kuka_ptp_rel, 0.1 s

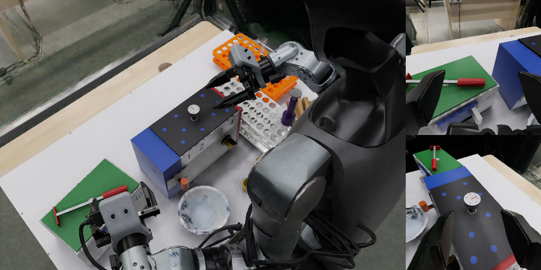R joints -22 -5 10 -32 -17 48 62, 266 11 199, 42 82 -39, 89 -46 -2, 51. L joints -4 10 62 -18 1 23 -81, 219 287 181, 90 -34 -26, -35 -94 1, 82. Camera -75 345 773, 41 -36 -84, -66 -75 0

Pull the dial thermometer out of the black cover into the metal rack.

R: PTP_REL {A1 -0.04, A2 -0.04, A3 -0.07, A4 0.22, A5 0.04, A6 -0.22, A7 0.05}
R: GRIP(49.8)
